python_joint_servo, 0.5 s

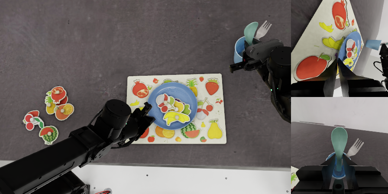R joints 17 94 35 37 -1 0, 419 -178 99, 88 27 -39, 29 -96 0, 19. L joints -38 71 19 4 10 -79, 212 100 26, 41 -54 -73, 46 -57 68, 4. Camera -3 1 842, 33 14 -93, 4 -99 -13
right.servo_j([0.290, 1.637, 0.608, 0.643, -0.015, -0.008])
right.gripper.move(0.019)
left.servo_j([-0.665, 1.243, 0.337, 0.067, 0.177, -1.381])
left.gripper.move(0.004)

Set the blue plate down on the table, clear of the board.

right.servo_j([0.290, 1.637, 0.604, 0.644, -0.015, -0.008])
right.gripper.move(0.000)
left.servo_j([-0.663, 1.176, 0.388, -0.044, 0.182, -1.373])
left.gripper.move(0.000)
